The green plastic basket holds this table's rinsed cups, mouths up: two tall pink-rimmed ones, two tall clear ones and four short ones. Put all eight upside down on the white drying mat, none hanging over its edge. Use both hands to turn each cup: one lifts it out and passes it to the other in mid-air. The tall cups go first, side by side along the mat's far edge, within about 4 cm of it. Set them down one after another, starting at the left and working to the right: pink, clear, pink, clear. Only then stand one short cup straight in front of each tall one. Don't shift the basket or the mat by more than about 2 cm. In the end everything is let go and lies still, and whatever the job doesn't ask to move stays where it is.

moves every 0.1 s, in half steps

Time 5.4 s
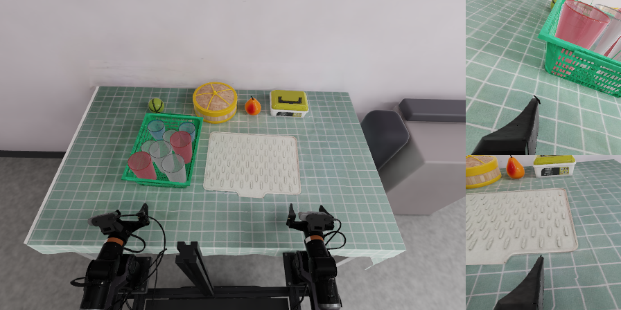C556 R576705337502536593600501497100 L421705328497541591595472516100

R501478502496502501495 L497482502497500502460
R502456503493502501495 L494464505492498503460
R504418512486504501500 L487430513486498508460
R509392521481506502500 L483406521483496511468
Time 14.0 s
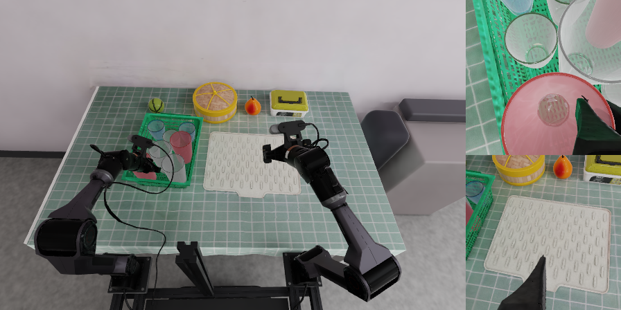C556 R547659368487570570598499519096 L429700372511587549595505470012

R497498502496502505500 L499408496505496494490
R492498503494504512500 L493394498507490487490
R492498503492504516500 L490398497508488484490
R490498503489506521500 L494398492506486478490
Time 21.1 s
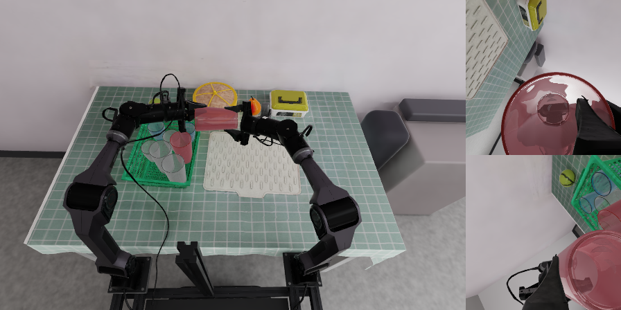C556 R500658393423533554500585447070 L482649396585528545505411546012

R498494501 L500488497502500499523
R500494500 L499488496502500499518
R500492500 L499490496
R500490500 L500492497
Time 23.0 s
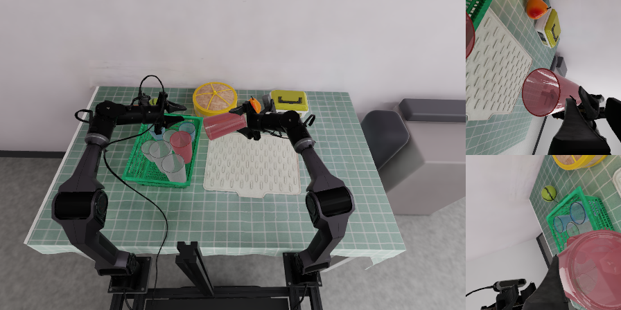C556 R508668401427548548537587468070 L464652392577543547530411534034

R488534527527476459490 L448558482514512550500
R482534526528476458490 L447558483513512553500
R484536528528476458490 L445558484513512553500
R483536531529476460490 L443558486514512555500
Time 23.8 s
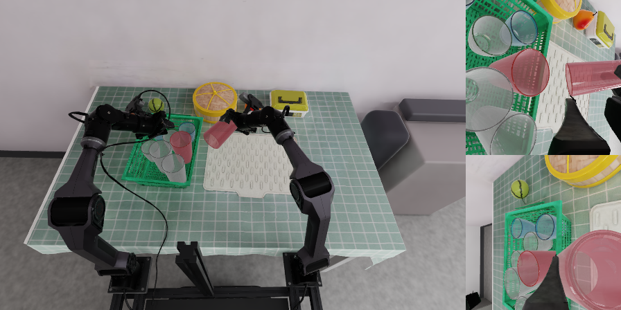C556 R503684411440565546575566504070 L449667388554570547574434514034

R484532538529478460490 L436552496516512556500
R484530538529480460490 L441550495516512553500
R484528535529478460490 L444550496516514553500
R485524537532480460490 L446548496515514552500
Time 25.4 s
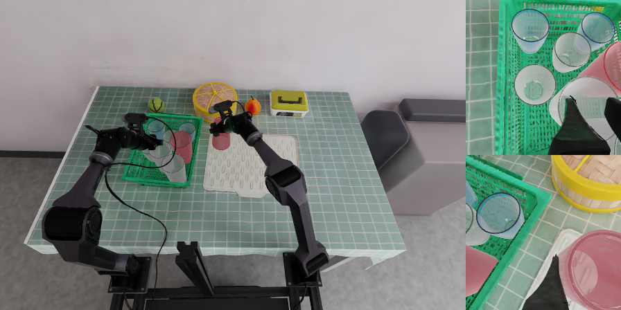C556 R496702424466576555587504549070 L431686387514581556599490490034

R498480514514496495490 L486506501503504513500
R500476513512498499490 L488504501502502509500
R501476512510500500490 L490502500502502509500
R500476510508500501490 L490502500502502506500
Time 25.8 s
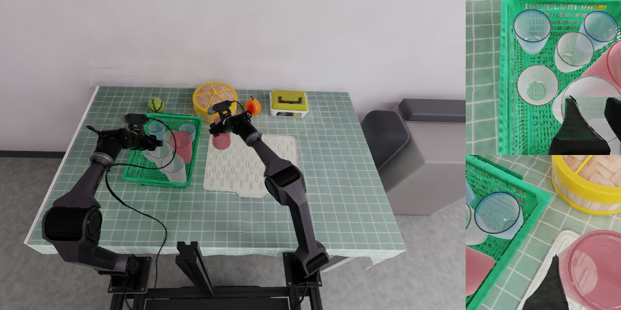C556 R496702424467576556587501550070 L431687387513581557599492490034

R500478510507500499490 L490502500502502506500
R500476510507500499490 L490502500501502507500
R502478509507500499490 L490500500501502507500
R502480506507500499490 L490500500501502507500
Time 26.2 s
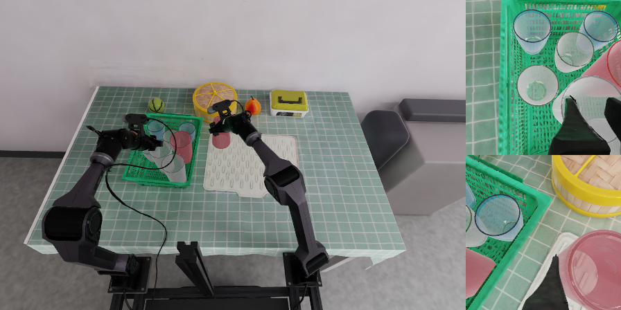C556 R495701425467575557587501550070 L431687387513581557599492489034

R504482505507500499490 L490500500501502507500
R504482505 L490500500501502507500
R502480506506500501490 L490500500501502507500
R502476506507500499490 L490500500501502507500
R502476506507500499490 L490500500501502507500
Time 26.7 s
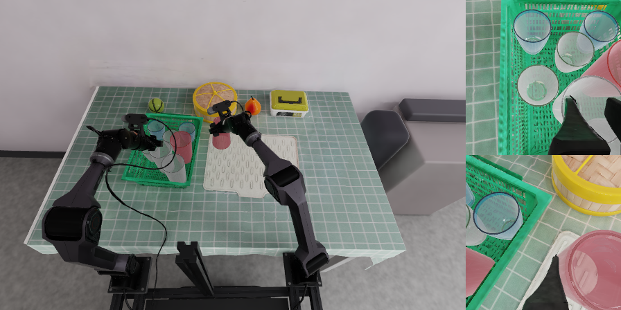C556 R496702425467576556587501550070 L431687387512581557599492489034

R502476506507500499490 L492500499
R502476506506500501490 L494500499
R502476506507500502490
R502476506507500502490
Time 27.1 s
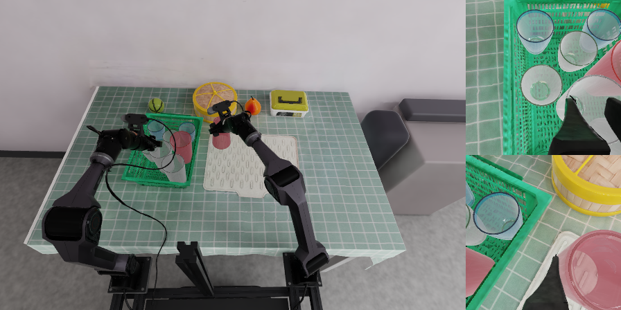C556 R495702425467576556587501550070 L430687387511582557599494489034

R502476506506500501490
R502476506507500499490
R502476506506500501490
R502476506506500501490
R502476506506500501490
R502478506506500501490
R502480506506500501490
R502480506506500501490
R504480505506500501490
R504480505506500501490
R502480506
R502480506
R504480505
R504480505
R503490508 L492518506
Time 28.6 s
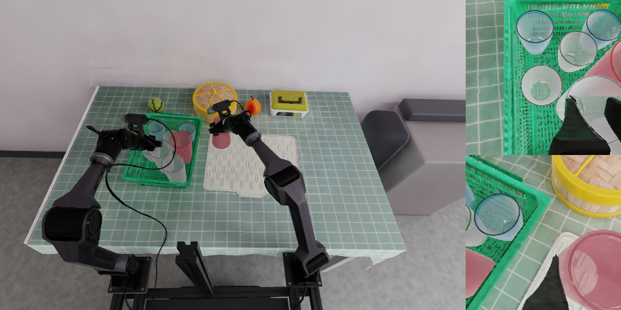C556 R495702425467575557587501550070 L430687387511581557599495488034

R505498509 L483536511
R506504511 L486554518
R505506514503500500490 L494568522
R505506514 L503572523
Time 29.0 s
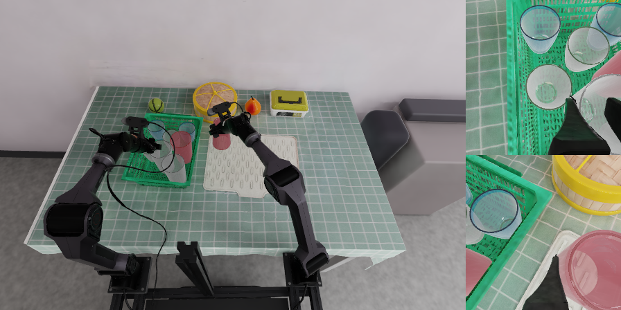C556 R495704425467576556586500550070 L428694389510581558599497487034

R508502514 L504568522
R508496514 L505550519
R508498514 L505538514
R509498511504502502518 L505524509499498496466
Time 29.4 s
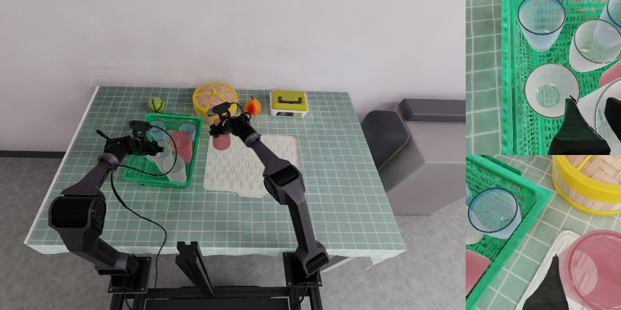C556 R495705426467576556586500551071 L428700391510581558599496488027

R509498511502502503518 L505518504499498496466
R509498511501502502514 L505514504499498496480
R510498510 L504514502498498497490
R509498508 L504514502498498497490
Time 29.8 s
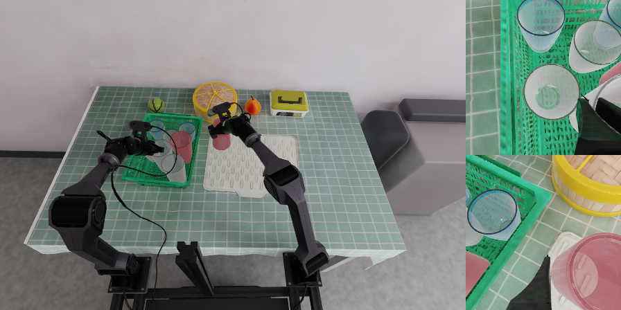C556 R495705426466575557586501550086 L428700391510581558599496488011

R511494507 L504514502498498497490
R511494507 L504514502
R512482503 L504502499
R514472499 L503492498
R518450491 L502468496
R522426486 L504446495
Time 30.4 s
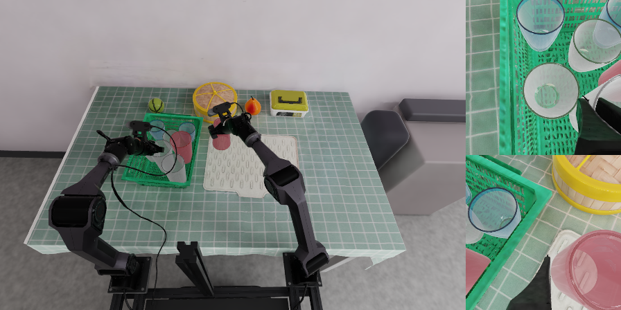C556 R496704425467576556586501551086 L428700391511582557599496488011

R522418483501504504500 L495420496499496493490
R523424484497506510500 L486400498501494489490
R523436484495510514500 L480394498501494484490
R520454490496508511500 L485420497502494486490
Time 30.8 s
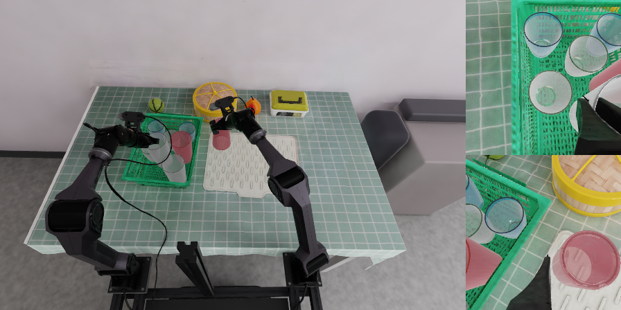C556 R497694422465575556587504549086 L426687391513582556599491490011

R519458488493510513500 L489422496501494482490
R519460483489512516500 L489416496501492479490
R521454478486512521500 L488400497500490474490
R519456485491510517500 L490420497501492479490
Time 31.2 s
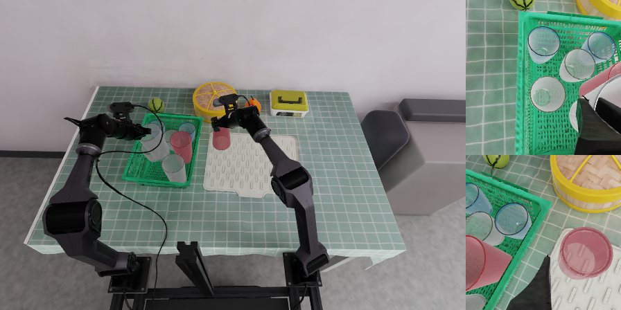C556 R499690420461575553588514545086 L423675391518580557598482494011

R521454478487514523508 L502420493499490473490
R524452472482516529508 L513418490496486462490
R520460474484514525505 L514432492497488467490
R524458472481516527500 L532448493496488462490
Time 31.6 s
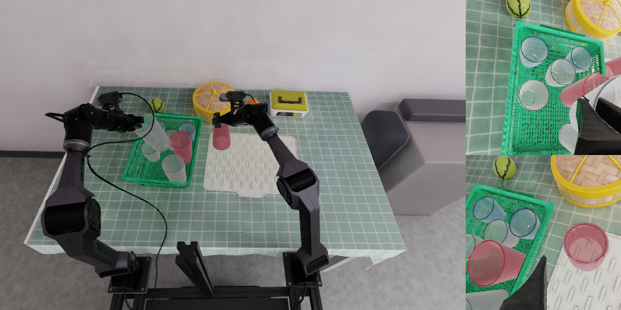C556 R501684416455574550588529537094 L424664389526577558595468500011

R524458466479518532500 L549464492493486458490
R527454459474522535500 L568472490488484451490
R527448456472522539500 L581474490487484447490
R527448456473522541500 L592482492485486448490
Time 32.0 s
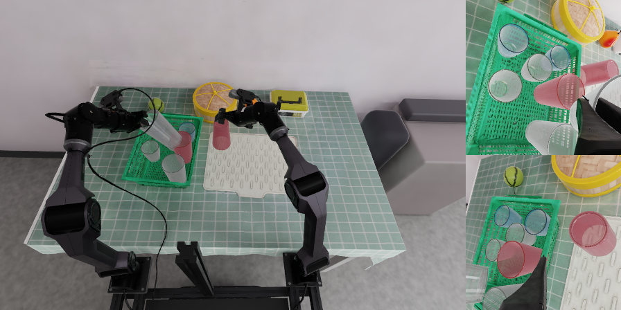C556 R503678410447571546584549522094 L432662389538574556585448512011

R526450455473522541500 L599488491481488449490
R526452455473522541500 L599494491478488449490
R526452455473520541500 L598496495478488449490
R525452458473520541500 L594498498478488449490
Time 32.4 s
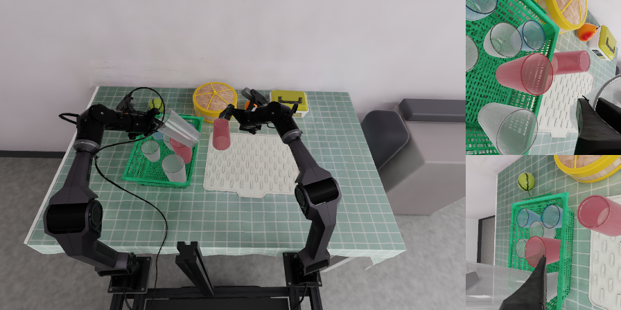C556 R506671403437565543573568504094 L447663387552569551568431524011

R524452456473520541500 L592500502478488449490
R524456456472520539500 L589500504478486449490
R523456454472520539500 L586500504478486449490
R521458456472520539500 L581496503478486449490
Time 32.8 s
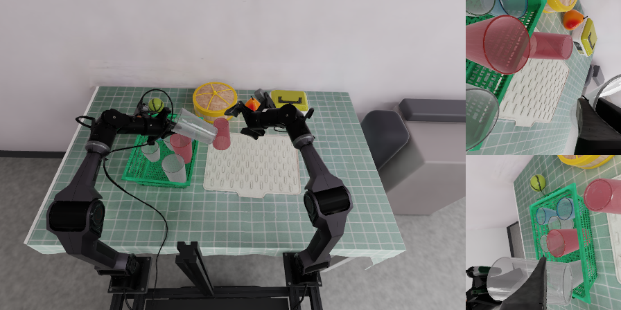C556 R508666397430558542559580488094 L459664386563561548550421535011

R520458457473520541500 L576494504478486449490
R519458460473522541500 L571490503479486450490
R520458464473522541500 L566488504480486452490
R516468478482516529500 L546488504486490465490
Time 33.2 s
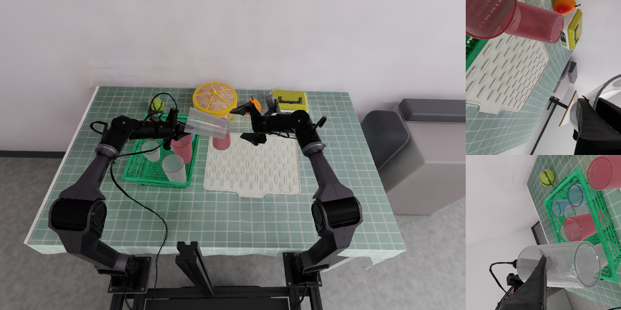C556 R510660389423548542536587468094 L471664386574549547525416549011

R514470482484516528500 L541488504488490469490
R512472483485516527500 L538488503487490470490
R513474485485516527500 L537488502488490471490
R513474487486514524500 L533486500489492473490
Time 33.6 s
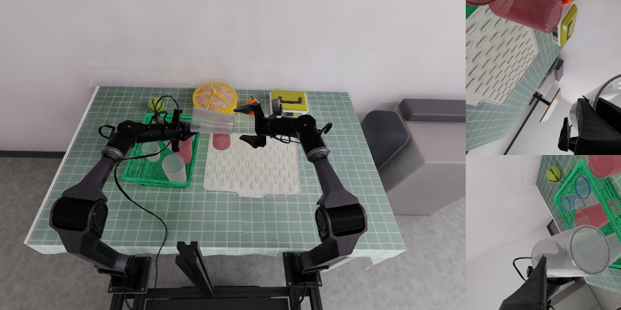C556 R511657386420541544522588458094 L476664386577542548511417555011

R511478489489512521500 L528486501492494476490
R510478490488512520500 L526484500493494478490
R509480493491510517500 L523484500494494479490
R509480493491510517500 L523484500494494479490
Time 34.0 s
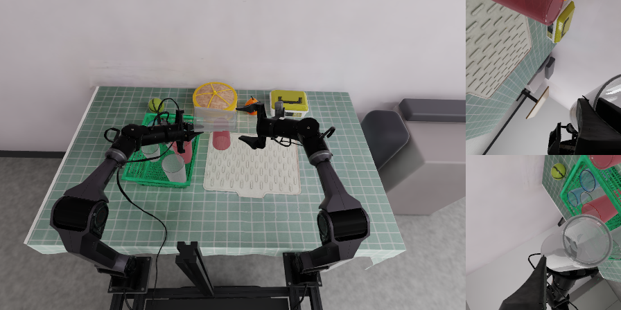C556 R511654385419537546512587451094 L480664387579537550501419559011

R509480493489512519500 L523484500494496479490
R508482494492510516500 L520482500497498482490
R508486497496508511500 L514484499500500487490
R509490498498504507500 L510486497501500492490
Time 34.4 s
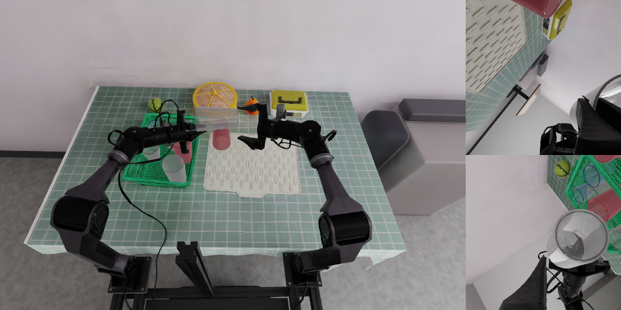C556 R511653384419533548504585448094 L482663387580533551494421560011

R509492498 L509488498
R508492497 L508488497
R505492496 L508486497
R505494496 L508486497
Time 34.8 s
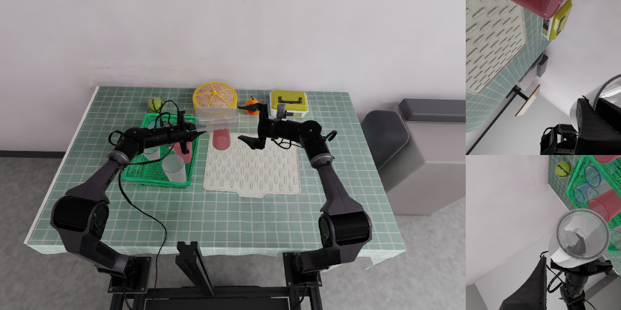C556 R511652384419533548503585447094 L482664387579533551494421560011

R505492496 L506486498
R505492496 L508486497
R505492496 L508486497
R505492496 L508486497
R505492496 L508486497
R505494496 L508484497
R503496498 L506486498
L503490500
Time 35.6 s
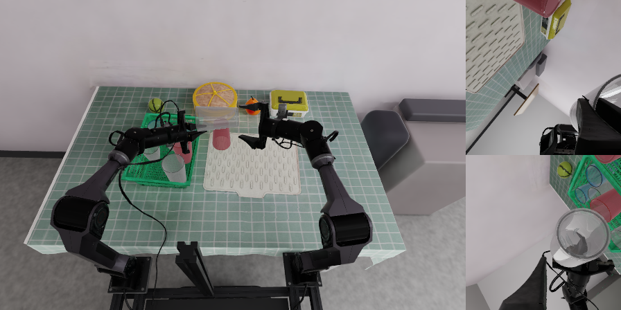C556 R512651384419532549502585448094 L482663387580532551493421560011

L502490499
L502490499
L502490499
L503490500
L502490499
L502492499
L502492499
L502490499
L502492499
L502492499
L502492499
R481506515 L502492499
R463514531500498497500 L502492499
R446520544 L502492499
R436526555501498494500 L502492499
R448524548 L502494499
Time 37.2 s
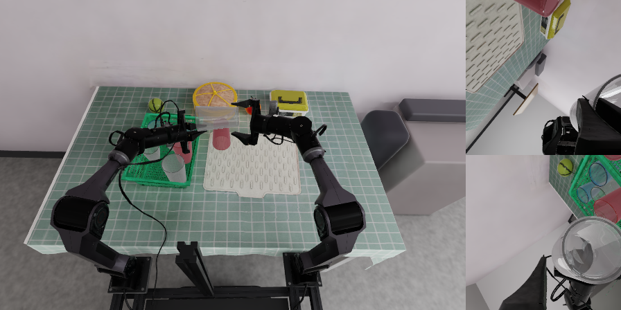C556 R506653389418532547503585447094 L482663387580531551492421560011

R463520537 L502494499
R479512522502500496460 L502494499
R489508516502502496460 L502494499
R494506512502500496472 L502494499
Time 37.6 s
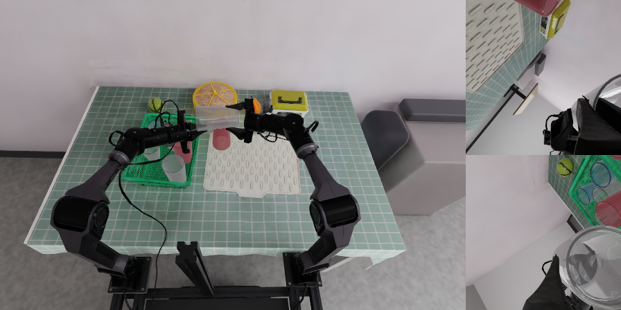C556 R501655392418533547504585447069 L482663387580531552492421560011

R496506511502500496485 L502494499
R496508511502500496485 L502494499
R495508509502500496485 L502496499
R495510509 L502498499500502500525
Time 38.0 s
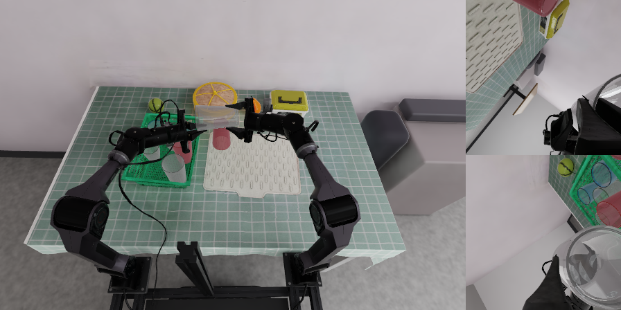C556 R501655392418533547504585447069 L482663387580531552492420560013

R495510509 L502498499500502500525
R495510509 L503498498500502500518
R495504506 L500504497
R495502506 L500506497
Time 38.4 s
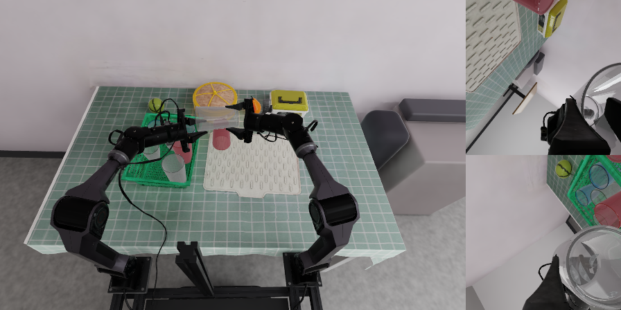C556 R501656392418534546505584446069 L482661387580530552492420559034

R496500505 L500506497
R496500505 L500506497
R502498506 L494506495
R511498507 L487504493
R521500507 L470502488
R533500507 L457500483
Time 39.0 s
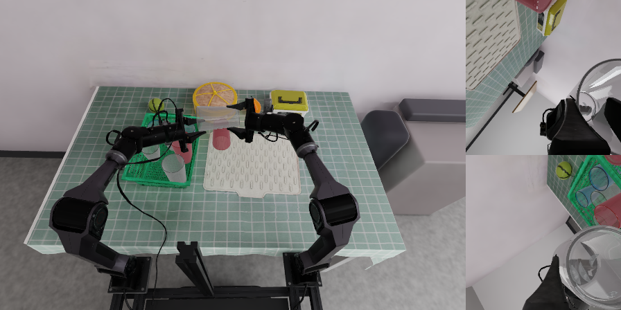C556 R503656393419534547505585447069 L480660386581529551492420559034

R539506508507496489490 L449508486501504512500
R539510508511492481490 L449516489506508524500
R535518509515486471490 L452524494513514536500
R534524514520482464490 L455524497517516542500
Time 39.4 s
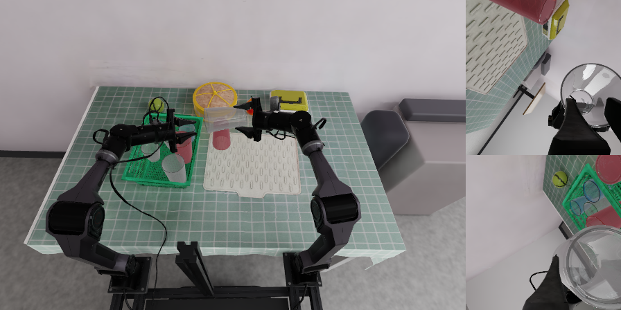C556 R509658395420539546515586452069 L473660385580535549503417556034

R532532518524480459490 L457526503520518545500
R530538522524478456490 L458532507520520548500
R530542525524480456490 L458540515518520549500
R529544528524480456490 L458548517517518548500
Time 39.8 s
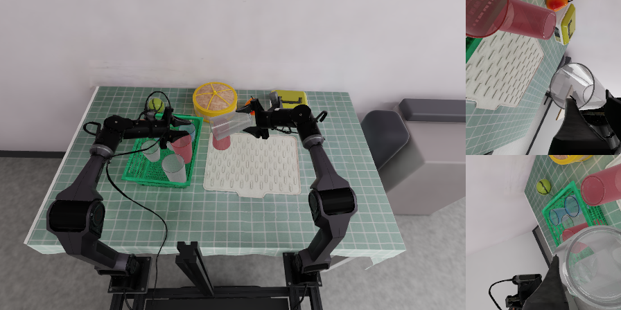C556 R514665398425552542539585465069 L467662385575548545528414543034

R529546531524480456490 L460550521517518548500
R527546532523478454490 L459550522517518548500
R526548533523480454490 L460550523517518548500
R524550532526478455490 L461550525517518548500
